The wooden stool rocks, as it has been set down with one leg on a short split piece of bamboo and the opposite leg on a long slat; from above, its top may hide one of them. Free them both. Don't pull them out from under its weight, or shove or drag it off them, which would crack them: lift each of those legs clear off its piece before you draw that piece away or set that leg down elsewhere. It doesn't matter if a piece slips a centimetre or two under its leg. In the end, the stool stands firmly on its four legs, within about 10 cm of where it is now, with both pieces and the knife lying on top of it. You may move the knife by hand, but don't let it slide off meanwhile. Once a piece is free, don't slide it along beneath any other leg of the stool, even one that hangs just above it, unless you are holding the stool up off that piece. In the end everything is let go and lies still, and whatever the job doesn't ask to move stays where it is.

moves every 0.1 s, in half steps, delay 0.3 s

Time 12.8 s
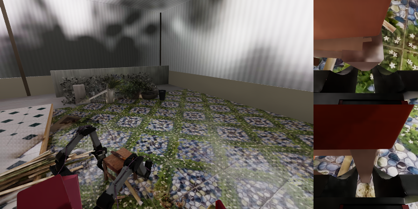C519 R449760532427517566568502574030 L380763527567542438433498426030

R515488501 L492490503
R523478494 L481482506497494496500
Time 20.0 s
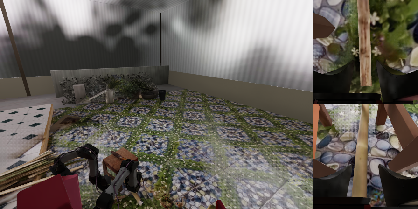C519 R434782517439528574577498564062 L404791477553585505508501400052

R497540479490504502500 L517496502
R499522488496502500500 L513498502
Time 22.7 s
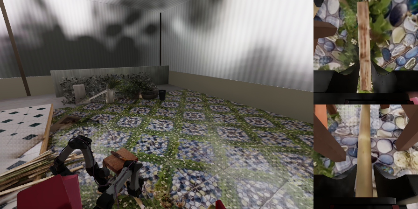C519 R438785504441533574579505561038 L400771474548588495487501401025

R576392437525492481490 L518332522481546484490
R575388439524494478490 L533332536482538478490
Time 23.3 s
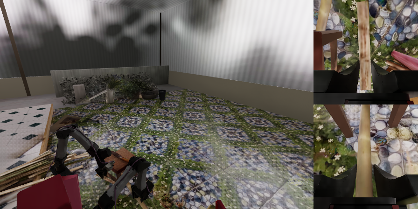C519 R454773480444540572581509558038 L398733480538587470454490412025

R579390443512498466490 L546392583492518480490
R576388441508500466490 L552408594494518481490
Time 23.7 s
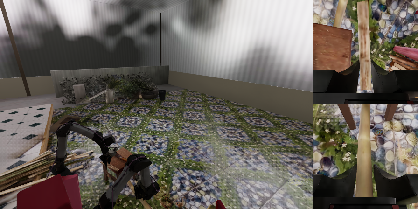C519 R464759467447547571582507557038 L404714494540584464448488415025

R568382442496500467490 L555462610501514485490
R561382443493502468490 L555486611504514487490
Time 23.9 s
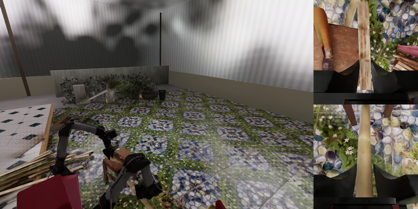C519 R467752460449551569582506557038 L408707504542583463447489416025

R557380443490502466490 L555506611508512488490
R550376444486504469490 L546530601508512493490
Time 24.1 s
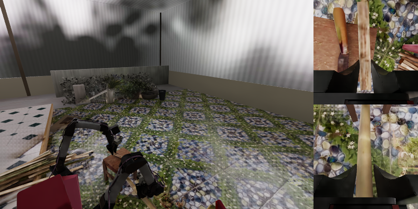C519 R470746456450555567582506556038 L411704512543582463447490416025

R545374444484506470490 L542542592508512497490
R540376450483506472490 L531556569505510498490
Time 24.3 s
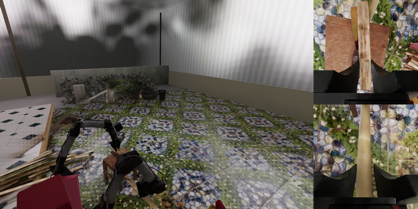C519 R474736449454561564583504556038 L417703525545582465445494416025

R534376454480506472490 L523566553504510500490
R527396464482504478490 L508568529502508501490
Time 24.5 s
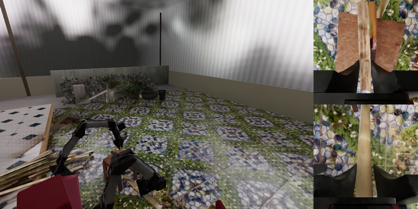C519 R476727444457568560583503555038 L422706534545583466444496417025

R519414469483504480490 L504566515499506502490
R516442477486504487490 L500556504
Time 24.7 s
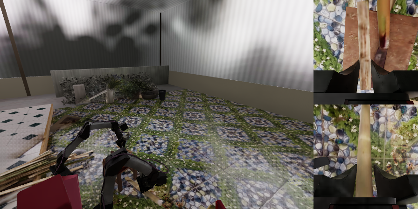C519 R478718441461574556583502555038 L424712541544584467443497418025

R509458482488504492490 L491560496495504502490
R507468490495504493490 L491552491493502501490
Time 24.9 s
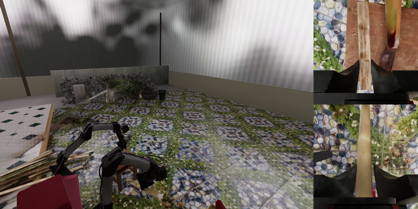C519 R480711438464578551583502556038 L425718544543584468442498419025

R504472495501506494490 L491540491493502501490
R503474499504504495490 L497520492494502499490
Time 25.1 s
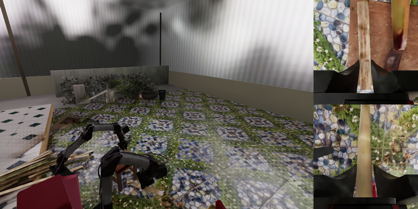C519 R481709436466582547583503556038 L427721545544584469441500419025

R500474500504504495490 L499512493494502499490
R501474503504504495490 L498510490494502499490
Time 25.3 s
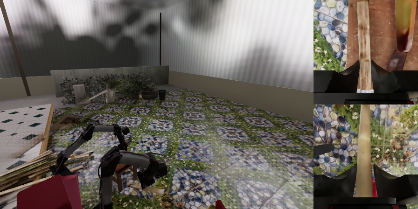C519 R482708435467583544583504555038 L427725545544584469441501419025

R501474503506504496490 L497510492494502499490
R501476503506504496490 L495508491493502501490
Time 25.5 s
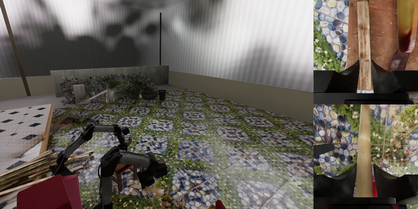C519 R482708435467584544583504555038 L427725545545584469441501419025

R500480504506502496490 L495510488493502501490
R500488504 L495508488493502501490
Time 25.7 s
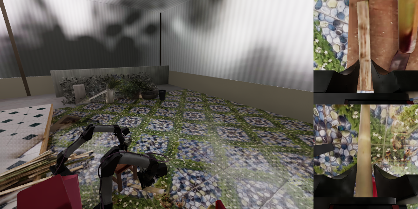C519 R482708435467584544583504555038 L427726545545584469441501419025

R498494504 L495508488493502501490
R498498504 L495508488493502501490
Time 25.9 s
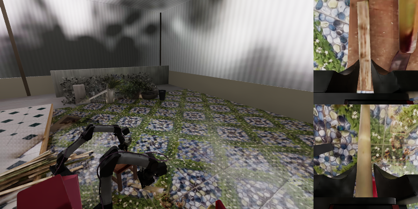C519 R482706435468584544584502555038 L427726546545584469441502419025

L494508490493502501490
L495508493495502502490
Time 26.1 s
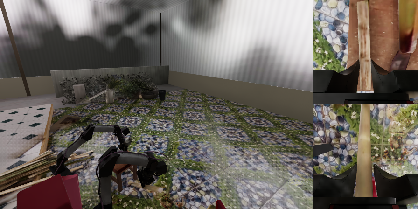C519 R482705435469584545584501555038 L427726546545584469441502419025

L494506495
L497502496
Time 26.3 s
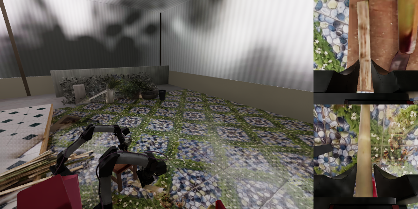C519 R482705435469583546584501555038 L427726545545583468441501419025

hold
hold
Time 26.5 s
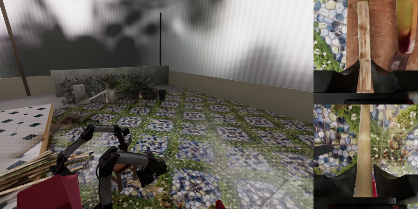C519 R482705435469583546584501555038 L427727545545583467441500419025

hold
hold
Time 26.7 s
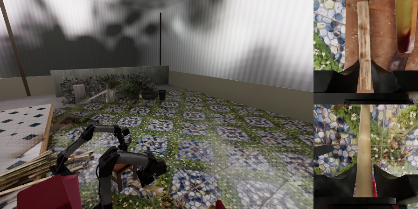C519 R482705435469583546584501555038 L427727544544583466441499420025

R496498494503506499490 L504492502501498498521
R494496490507512499490 L505488503502498496521
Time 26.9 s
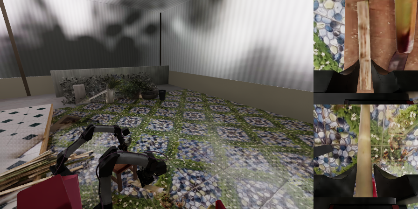C519 R482705435469583546584501555038 L426727544544583466440498420025

R485494486516524499490 L507476504503500495518
R471498481521534503490 L506466505503500495500
R465500485531548509490 L507446508505498494500
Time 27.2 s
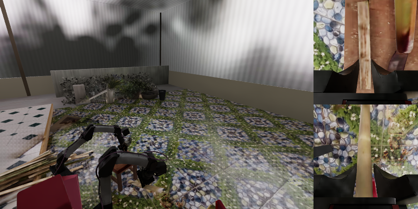C519 R482704435470583548585500553038 L426727544544583466440498420036

R466498492540558513490 L511426514506496492500
R468498511546564525490 L507400521509492491500
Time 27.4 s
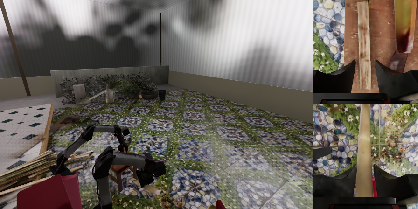C519 R482702433476581553588496547038 L426727544544583465440498420045

R469498527551564536490 L502382528511488492500
R464498551555556551490 L484376537512478495500
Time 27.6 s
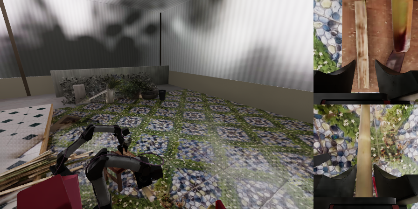C519 R481702432483578559592492538038 L425727543543583465440496420045

R456498567556550563490 L472368544512470497500
R437494587552532570490 L446364556515456501500
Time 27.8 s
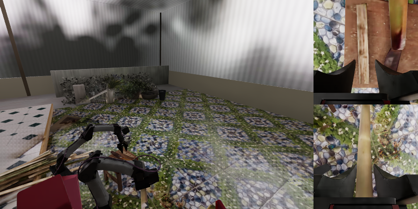C519 R480701431498569573598487516038 L425721544542583465441496419045

R416494599549514577490 L433356565520446501500
R392498607540492573490 L411354568520436501500
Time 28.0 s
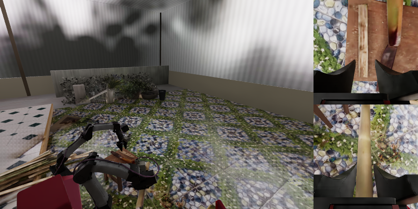C519 R481700434506558581600490499038 L423717545542584466444494417045

R377504605530478566490 L397366565519428503500
R365510594518464549490 L387384558518424504500
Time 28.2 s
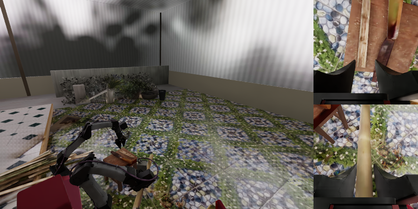C519 R480699439510549586599497491038 L420713548542585469450493414045

R361516583510458534490 L381394553518420504500
R361522574505452512490 L374400543516418503500
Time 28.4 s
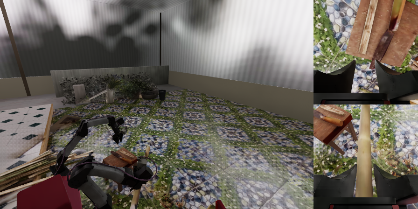C519 R473697451501536593599511495038 L411700554546587480467496406045

R366526570504448495490 L369400536517416502500
R376534571504448482490 L362406526519414498500
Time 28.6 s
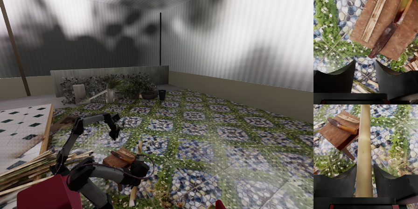C519 R464696459488529595598518507038 L402694558546588491485498401045

R386542573504450473490 L362412519520412496500
R400548580503454470490 L360422509519414494500
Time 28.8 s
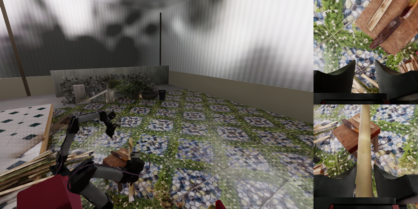C519 R452695467473524593596517524038 L392688561545589502504500400045

R417540593508456466490 L363430506520414492500
R436530609510462470490 L381444502519426494500
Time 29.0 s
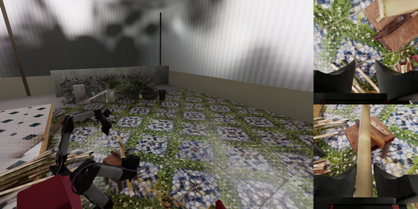C519 R441695473458523588591511541038 L382683562543589513524503403045

R444530615510466476490 L401452498517436493500
R453542609505474485490 L431466500514454494500
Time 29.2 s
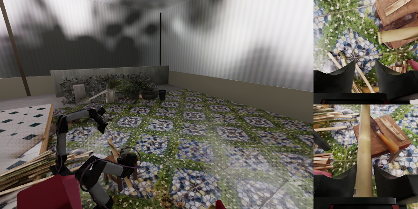C519 R433699476448525582585509552038 L373679563541589522539505408045

R460550601502478492490 L450472502513464495500
R469560581497486496490 L469476505512476497500
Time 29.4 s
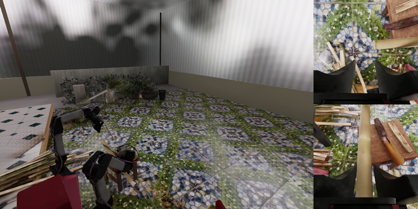C519 R426701484439527574578503563038 L363675562537587532556507417045

R475564566498488499490 L478478505512484499500
R482566542498492499490 L484476505512488499500
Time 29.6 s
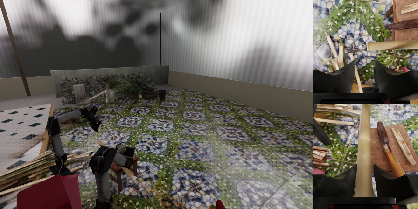C519 R421704495432529568571501571038 L357674561533586537566507425045

R484568528 L484476505512490499500
R484564514 L486474506512490497500
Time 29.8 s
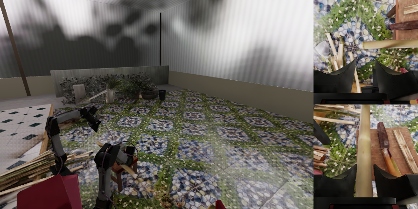C519 R420708501429529565568501573038 L356674561532587539569507428045

R485560508 L487476505512490499500
R485552504 L489478504510492498500
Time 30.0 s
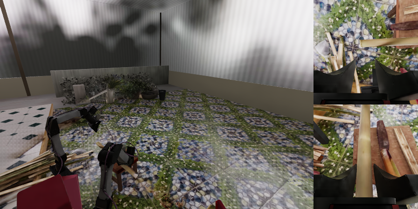C519 R419712504429530564567502574038 L356674561532587539569507428045

R485548499 L492486503507494499500
R486540497 L496496503
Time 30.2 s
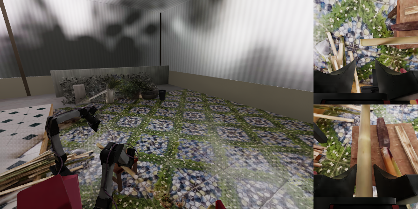C519 R419717506428529563567501575038 L355673562531586541571508430045

R485536495
R485532495
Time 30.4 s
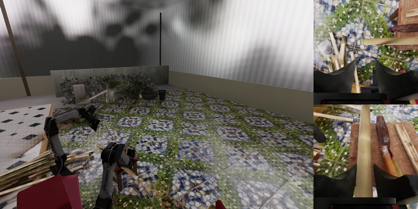C519 R419719506428529564567501575038 L354671562531585544572509431045

R485528495
R485528495
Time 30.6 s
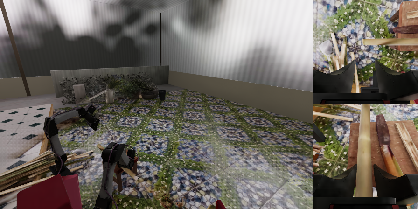C519 R419720506428529564567501575038 L354671562530584545573510432045

R485528495
R485528495
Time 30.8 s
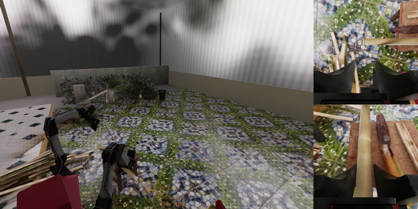C519 R419720506428529564567501575038 L354671562530584545573510432045

R487524494
R492516494
